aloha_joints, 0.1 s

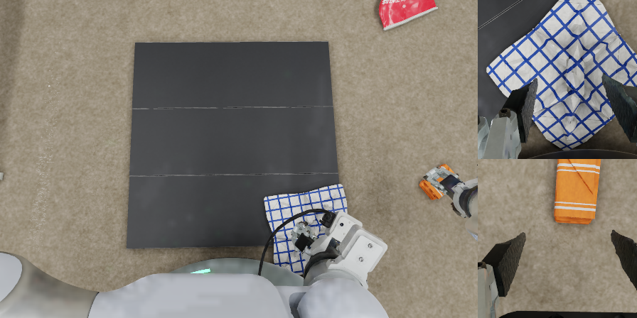R joints -79 38 12 92 110 -9 55, 289 -487 79, 17 -25 -95, -82 -57 0, 77. L joints 26 -90 72 -87 -99 23 -70, 231 -199 113, 27 -20 -94, -59 -81 0, 59. Camera 287 -38 732, 17 -3 -99, -9 -100 2
[0.451, -1.567, 1.252, -1.511, -1.726, 0.408, -1.219, 0.58, -1.371, 0.662, 0.206, 1.603, 1.915, -0.163, 0.963, 0.76]

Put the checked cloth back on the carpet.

[0.459, -1.585, 1.253, -1.495, -1.724, 0.406, -1.225, 0.60, -1.355, 0.655, 0.219, 1.562, 1.927, -0.181, 0.940, 0.81]
